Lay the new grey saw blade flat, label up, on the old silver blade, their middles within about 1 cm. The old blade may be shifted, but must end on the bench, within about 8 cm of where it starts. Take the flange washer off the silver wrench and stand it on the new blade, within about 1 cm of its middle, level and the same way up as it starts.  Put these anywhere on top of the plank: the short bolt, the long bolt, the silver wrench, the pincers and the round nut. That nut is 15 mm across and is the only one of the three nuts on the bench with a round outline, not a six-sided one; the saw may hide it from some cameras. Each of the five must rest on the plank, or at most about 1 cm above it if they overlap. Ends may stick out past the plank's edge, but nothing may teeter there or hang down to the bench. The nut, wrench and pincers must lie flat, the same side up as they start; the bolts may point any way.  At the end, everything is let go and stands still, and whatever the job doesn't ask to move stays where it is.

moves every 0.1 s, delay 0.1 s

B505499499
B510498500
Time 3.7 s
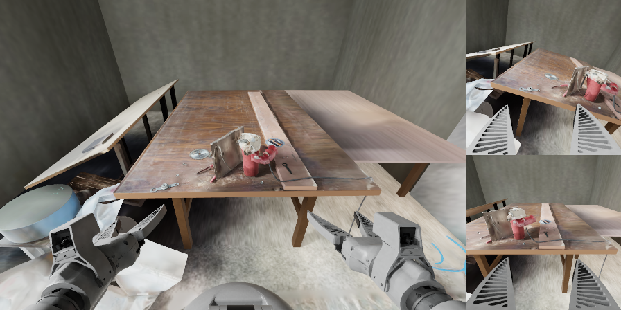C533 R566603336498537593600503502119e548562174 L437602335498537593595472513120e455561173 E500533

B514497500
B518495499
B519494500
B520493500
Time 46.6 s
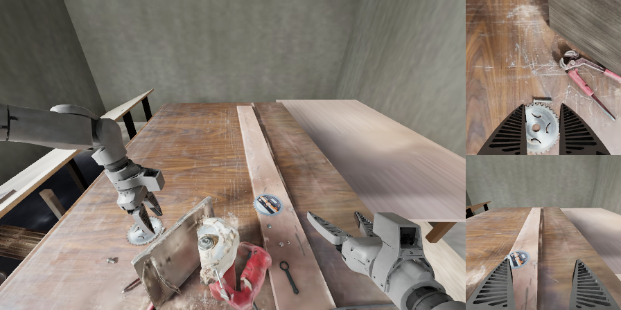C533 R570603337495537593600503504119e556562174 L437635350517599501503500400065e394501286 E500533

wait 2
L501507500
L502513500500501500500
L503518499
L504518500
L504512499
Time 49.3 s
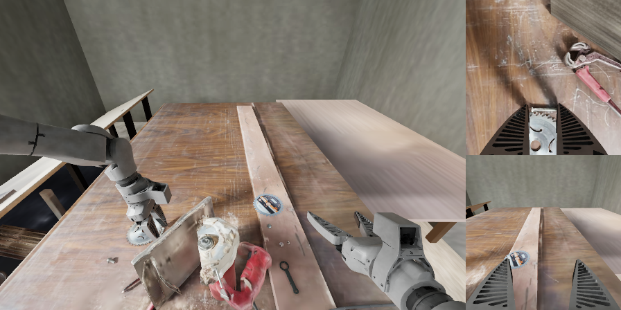C533 R570603337495537593600503504119e556562174 L439648350516599500501500400052e397506293 E500533

L501501499499500499495
L501501499500499499495
L501501499500500499495
L501501499500500500495
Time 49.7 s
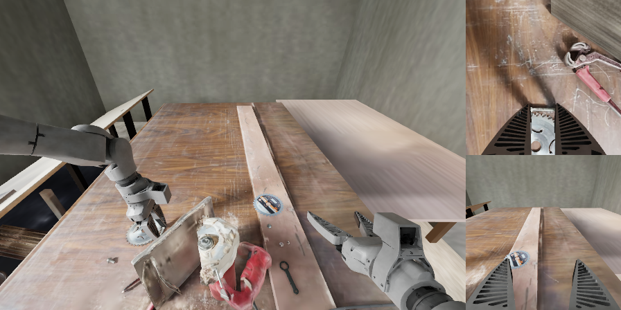C533 R570603337495537593600503504119e556562174 L439648350516599500501500400045e397506293 E500533

L501500499500500500495
L501500499500500500495
L500501500500500500507
hold
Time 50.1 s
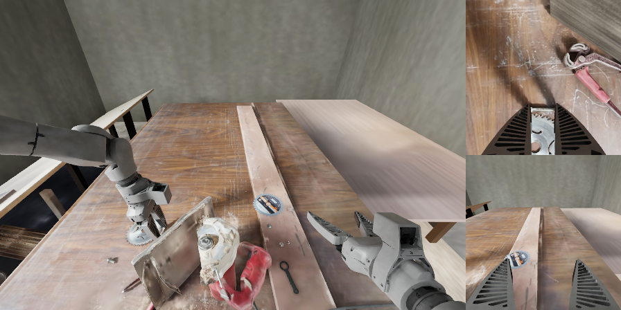C533 R570603337495537593600503504119e556562174 L439648350516599500501500400045e397506293 E500533

hold
hold
L501493501500500500490
L502486501
L510478506500498499490
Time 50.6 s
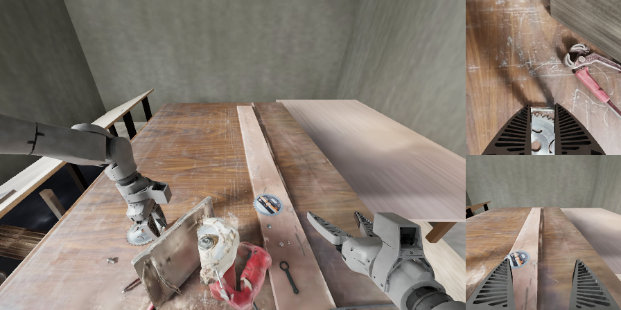C533 R570603337495537593600503504119e556562174 L439646350516599500501500400045e397505293 E500533

L517474511500496498490
L530475521500493498490
L538479526500492498490
L545488530500491497490
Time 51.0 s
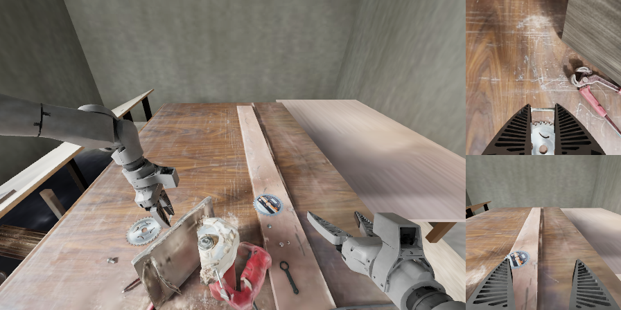C533 R570603337495537593600503504119e556562174 L451635359519598503510501401044e402502297 E500533

L551494532499489497490e527510529
L553498533499488497490e530515531
L552505528497488496490
L554503530498488496490
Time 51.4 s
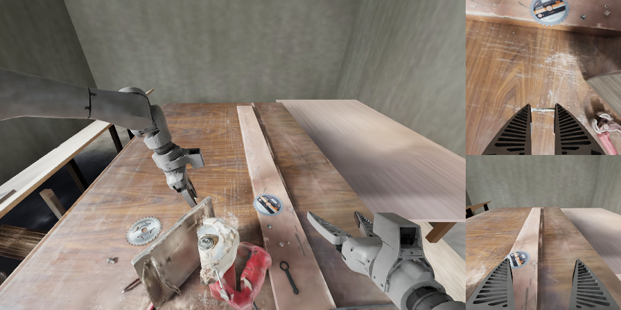C533 R570603337495537593600503504119e556562174 L472631374525597507527500404044e413504308 E500533

L556501533499488496490
L558502529501488496490
L560502527503487495490e529526516
L560503523504486495490e524530513
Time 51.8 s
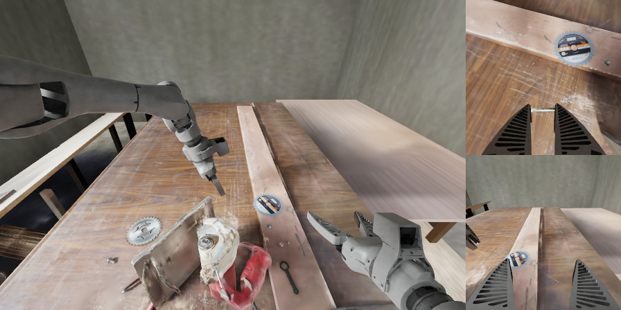C533 R570603337495537593600503504119e556562174 L493629389529595514543500410044e426509316 E500533

L558508519504486495490
L560507518504487494490
L561504519504487493490
L556506517504488493490
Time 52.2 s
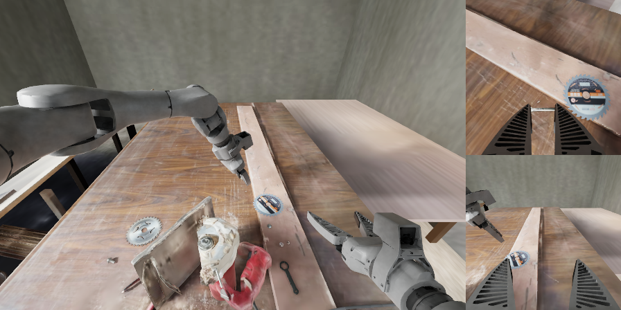C533 R570603337495537593600503504119e556562174 L516628401532590529561504421044e437519321 E500533

L554507516504489492490
L549509515503490493490
L544511513503492493490
L537514510503494494490e524526498
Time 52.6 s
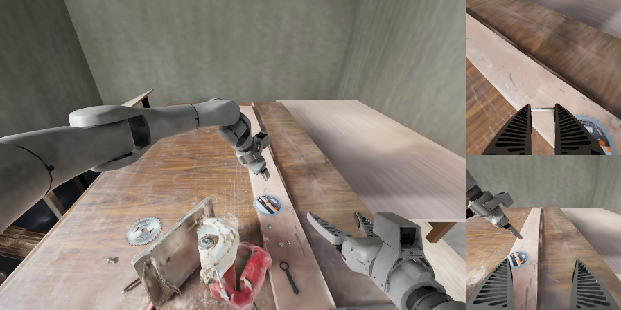C533 R570603337495537593600503504119e556562174 L535630409535585540573503432044e449528323 E500533

L531518508502494495490e523525497
L521524502500496497490
L514521501500498497490
L507516501
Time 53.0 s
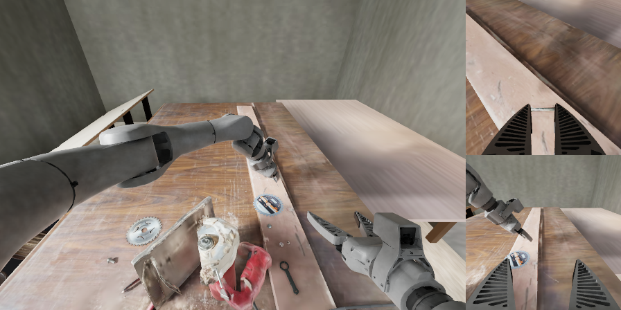C533 R570603337495537593600503504119e556562174 L545636413536581545577501437044e457535322 E500533

L504513500
L503507500500500500519
L502503499500500500519
L501501499500500499513
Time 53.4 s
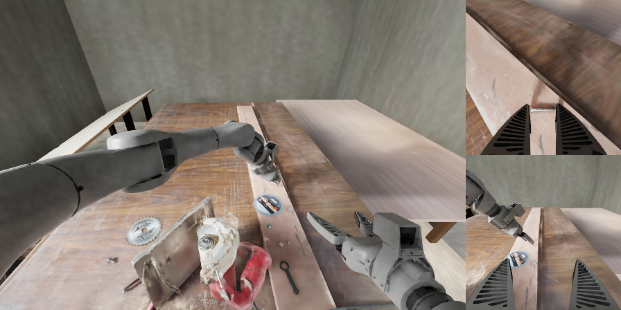C533 R570603337495537593600503504119e556562174 L547640413537581546578500437055e459537321 E500533

hold
hold
hold
hold
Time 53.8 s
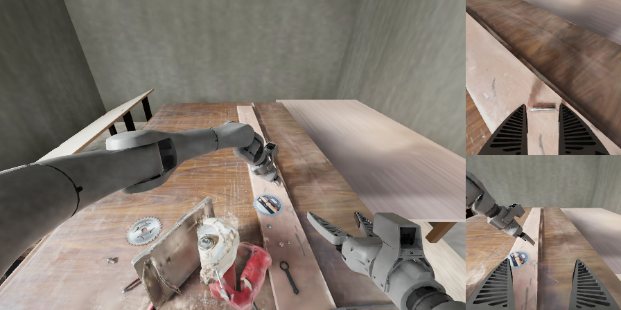C533 R570603337495537593600503504119e556562174 L546640413537581545578500437062e459537321 E500533

hold
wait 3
L500492500
L500485499500501501500
L495478490499507505540
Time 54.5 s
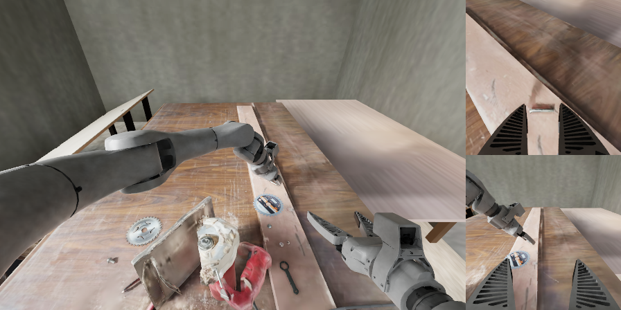C533 R570603337495537593600503504119e556562174 L547638413537581545578500437062e458535322 E500533

L492472483498512509540
L487477474497520512539
L484483468496526514522
L481489468496527514511
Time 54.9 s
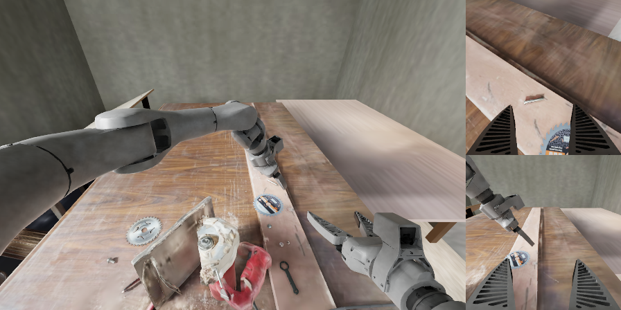C533 R570603337495537593600503504119e556562174 L544632402536587533561505421113e458526323 E500533

L484491469497527512500
L487494472496525510500
L490494476496522507500
L492494482497519505500e505489498
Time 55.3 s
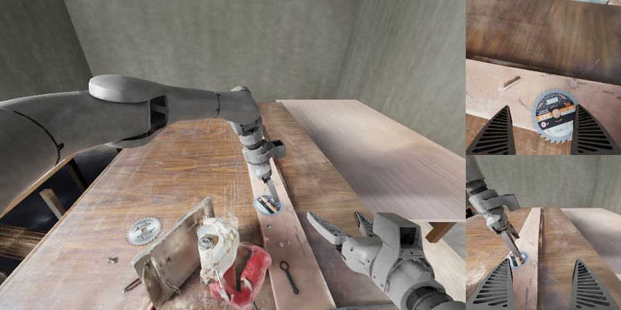C533 R570603337495537593600503504119e556562174 L538631388530595513527505404119e461515322 E500533

L493496484497517504500
L495499486497513504500
L496498493497509504500
L497498499499505502500
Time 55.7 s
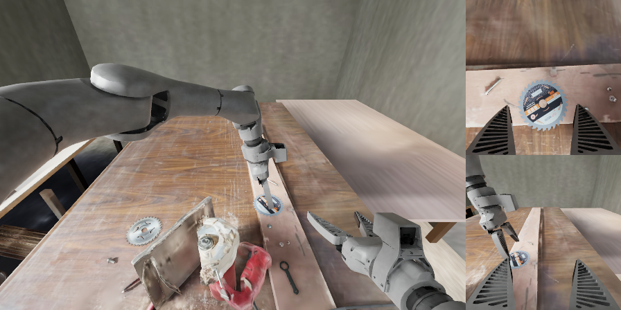C533 R570603337495537593600503504119e556562174 L536631381526597501505500400119e464512322 E500533

L499498503
L498499503
L498499503
L498499503
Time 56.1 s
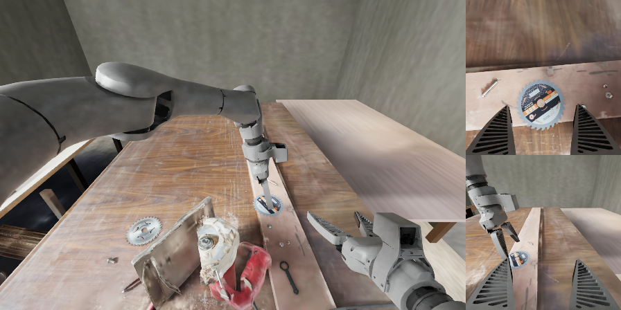C533 R570603337495537593600503504119e556562174 L536630380526597500502499400119e466512321 E500533

L498499503
L498499503
L498499502
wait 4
L501507500
L502514501
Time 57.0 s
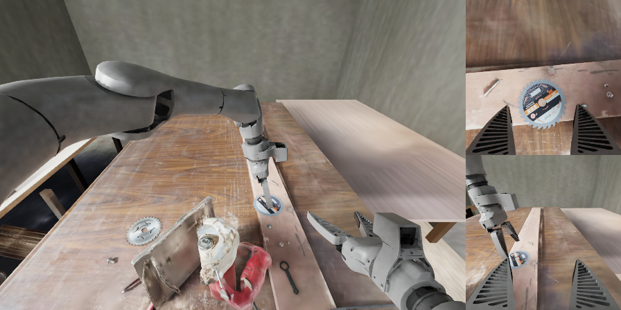C533 R570603337495537593600503504119e556562174 L535631381525597501502500400119e467513321 E500533

L504519500
L505520499
L504513498
L503512498
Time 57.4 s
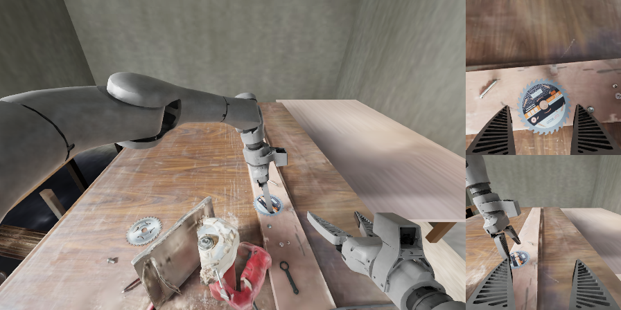C533 R570603337495537593600503504119e556562174 L536636382525597501502500400119e469516321 E500533

L503512500
L503511499
L503510498
L502509498
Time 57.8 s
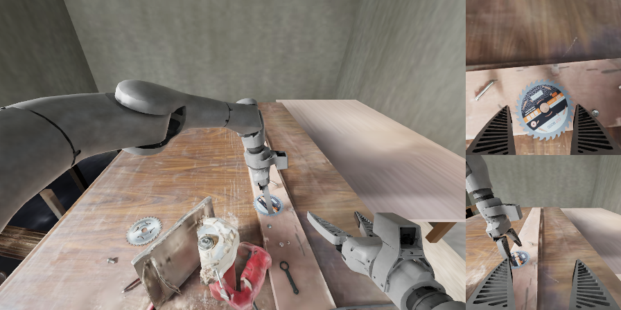C533 R570603337495537593600503504119e556562174 L537639382525597501502500400119e471518321 E500533

L502508497
L502507497
L502507498
L502507499
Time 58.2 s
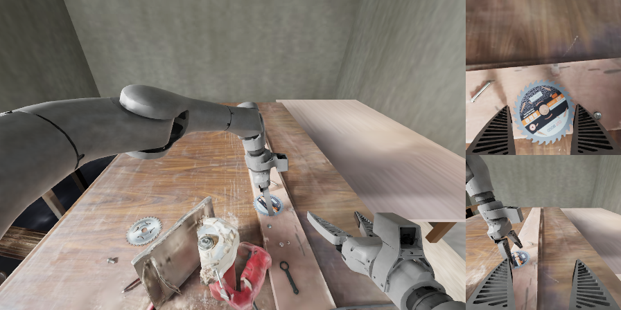C533 R570603337495537593600503504119e556562174 L538642382525597501502500400119e472520321 E500533

L501506498
L501505497
L501504498
L501503498499500500495
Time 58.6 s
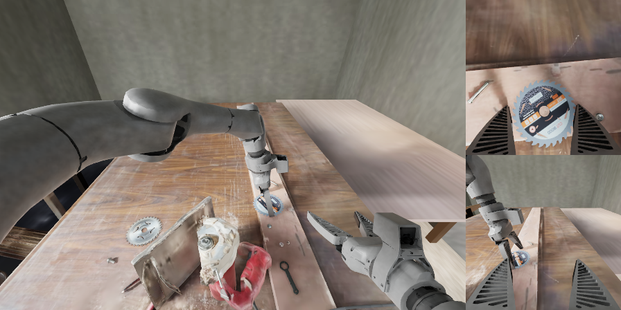C533 R570603337495537593600503504119e556562174 L538643382525597501502500400119e473521320 E500533

L501502498499500500495
L500502498500500500495
L500503498500500500495
L500503498500499500495
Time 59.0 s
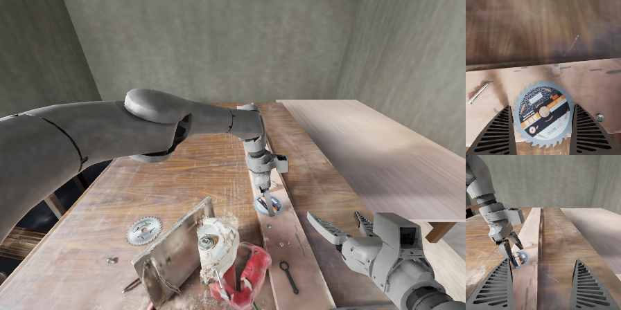C533 R570603337495537593600503504119e556562174 L539643382525597501501500400113e474521320 E500533

L500503499500499500495
L500503500500500500495
L500502501500499500495
L500502500500499500495
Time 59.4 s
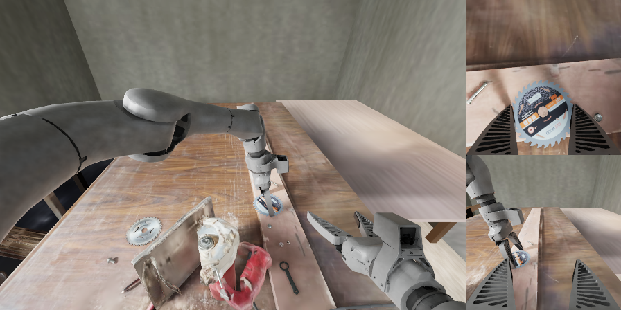C533 R570603337495537593600503504119e556562174 L539643382525597500502500400109e473521320 E500533

L500502500500500500495
L500502500500500500507
L499503500
L499503500
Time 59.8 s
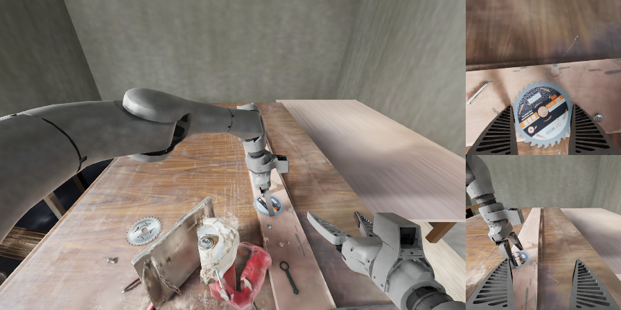C533 R570603337495537593600503504119e556562174 L539643382525597500502500400109e473521320 E500533

L500502500
L500502500
L500503500
L499503500
L500502499
L500502499
L498495500500500500505
L497488500
L488480501500501500500
L482474501500503500500
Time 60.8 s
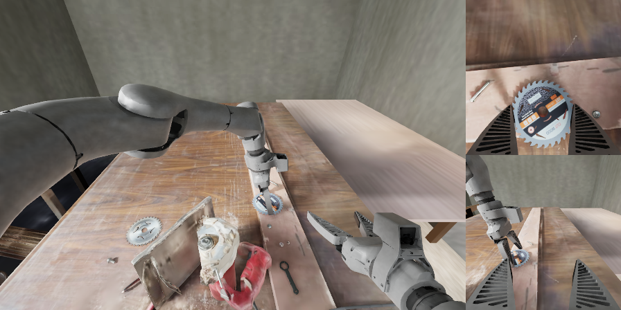C533 R570603337495537593600503504119e556562174 L537640382525597501500500400109e470519321 E500533

L466477502501506500500
L453483503501509500500
L441491504502512499500
L437496505502513499500e442495499
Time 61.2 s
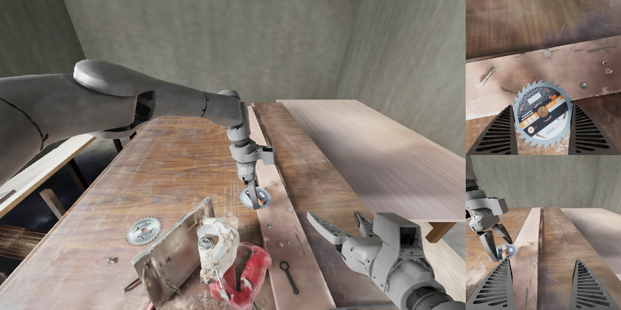C533 R570603337495537593600503504119e556562174 L519633382525597499487502401109e453511322 E500533

L434499502502513499500e444500496
L435502499501512498500
L433503495501512499500
L435501494502512499500
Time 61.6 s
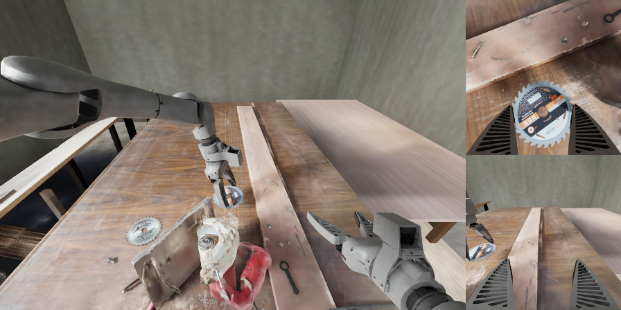C533 R570603337495537593600503504119e556562174 L495633381525597497470505405109e434510319 E500533

L437500486501511499500
L437500480500510500500
L439500477499509501500
L440499476498509500500
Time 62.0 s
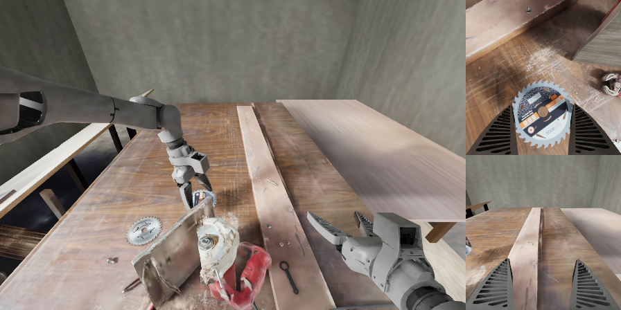C533 R570603337495537593600503504119e556562174 L469635374523597494455506411109e418509312 E500533

L442499475498508500500e467503479
L441500475498507501500e470504479
L448502476498507500500
L451504478498507500500
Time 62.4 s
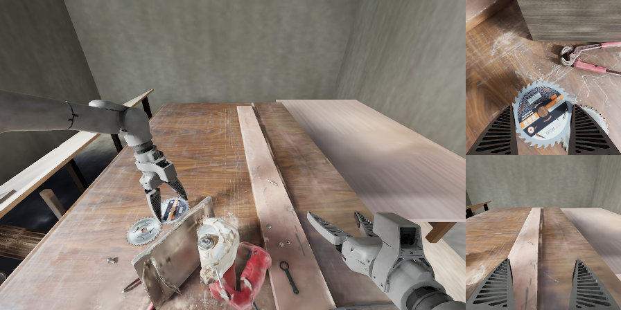C533 R570603337495537593600503504119e556562174 L445635363521597489444502417109e406510304 E500533

L457507481498506500500
L462511482498505500500
L469517484499503500500
L474520487499503500500
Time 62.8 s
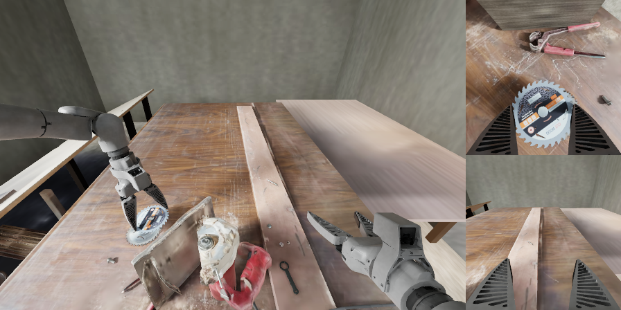C533 R570603337495537593600503504119e556562174 L427639355519597485436501423109e402512301 E500533

L484520491e507506508
L490520494e509506510
L499510503
L501509502
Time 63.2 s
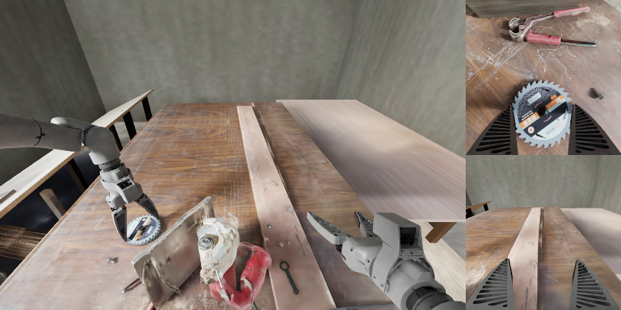C533 R570603337495537593600503504119e556562174 L422645352519597484435500424109e403515302 E500533

L500507499
L501503499
hold
hold
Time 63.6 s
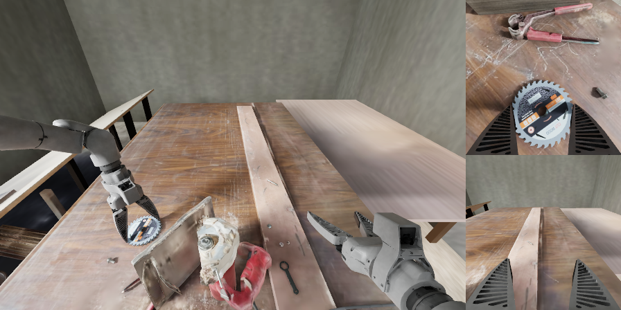C533 R570603337495537593600503504119e556562174 L422647352519597484435500424109e403516302 E500533

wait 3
L501501500499501500514
L500501500499500500512
L501500500500500500508
hold
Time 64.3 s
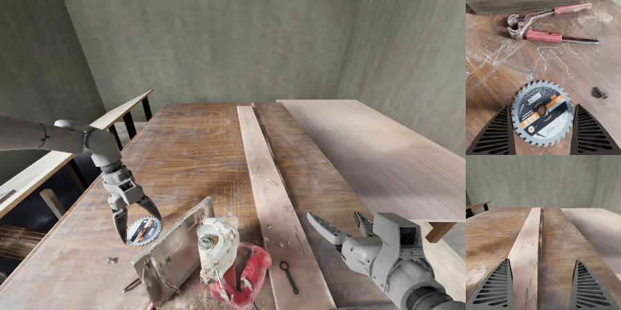C533 R570603337495537593600503504119e556562174 L422648352519597483434500424119e404516303 E500533

hold
L499499502
L499499502
L499492501
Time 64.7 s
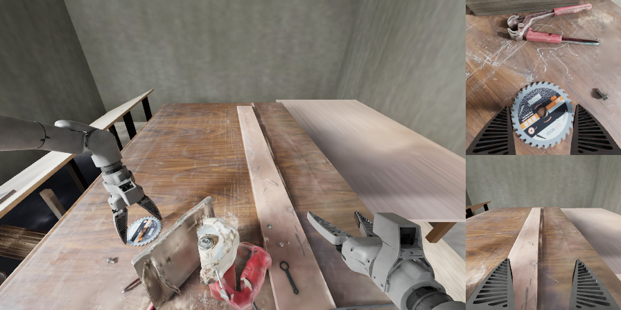C533 R570603337495537593600503504119e556562174 L422647352519597483434500424119e403516303 E500533

L500486500500502500500
L505479496502509499495
L511476491504515497495
L515479487506522496490
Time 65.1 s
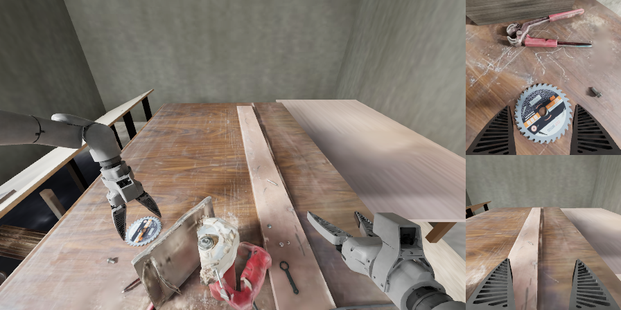C533 R570603337495537593600503504119e556562174 L423642351518597484428502430116e402512300 E500533

L518484485508527495490
L523488483509532494490
L525492480509535494490
L525496477509536495490
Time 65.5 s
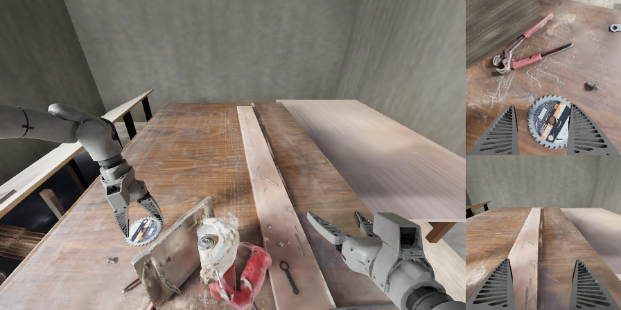C533 R570603337495537593600503504119e556562174 L430636345517598489407513466099e397508294 E500533

L525499476508536495490
L523501474507534496490
L521502472506533496490
L518501474505531496490
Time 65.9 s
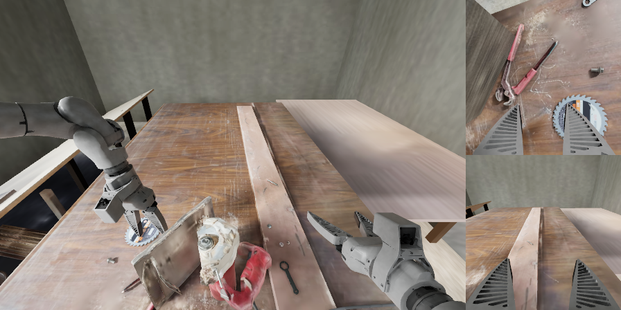C533 R570603337495537593600503504119e556562174 L439635339518598494403519518082e393509289 E500533

L514501474503528496490
L510501477502524496490
L508501478502522496490
L505500481501518496490
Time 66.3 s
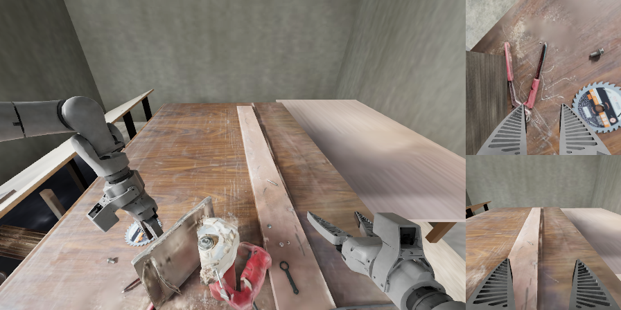C533 R570603337495537593600503504119e556562174 L445635332521598494422520559062e390510284 E500533

L504499483500515496490e496494491
L501499488500512497490e497492493
L503492500503510496490
L502495500502505498490
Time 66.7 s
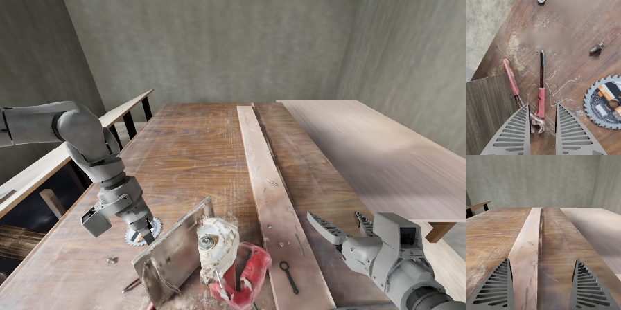C533 R570603337495537593600503504119e556562174 L445635327524597491434523572047e389510281 E500533

L501498499500501499490
L500500500500500500490
L500501500500500500493
hold
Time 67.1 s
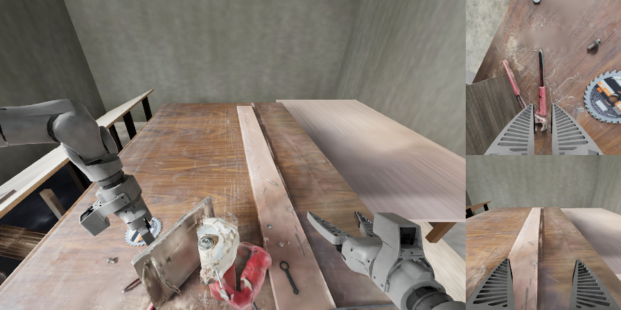C533 R570603337495537593600503504119e556562174 L446634327525597491437523574031e388510279 E500533

hold
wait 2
L502506499
L504512498
L504517497
